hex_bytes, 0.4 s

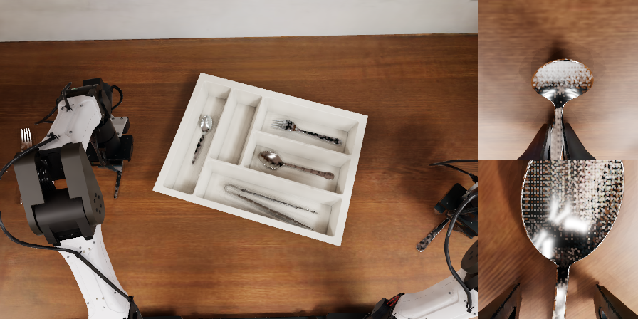R 481 898 209, -1 100 -2, 69 -1 -72, 50. L -296 898 337, -1 98 -19, 100 1 3, 9. Camera 912, 0 93 37, 100 0 0

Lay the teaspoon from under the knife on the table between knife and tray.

8047F87FD8087F0805E9080080080080380280CA8C
